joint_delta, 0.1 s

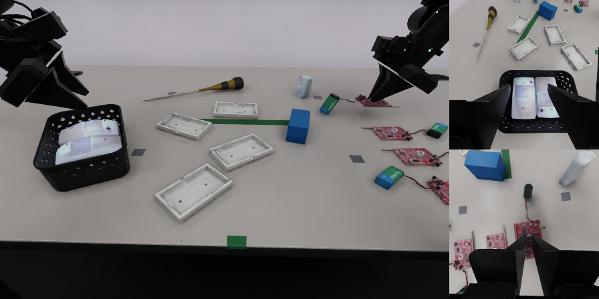R joints -14 140 103 -60 -26 -95, 438 -348 53, 2 44 -90, 99 -15 -5, 12. L joints 7 91 47 -32 40 71, 298 263 111, 23 -58 -78, -92 -40 2, 67. Camera -98 2 293, 80 1 -60, 1 -100 0

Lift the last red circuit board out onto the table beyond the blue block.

R484524495525514481488 L500500500500500500499
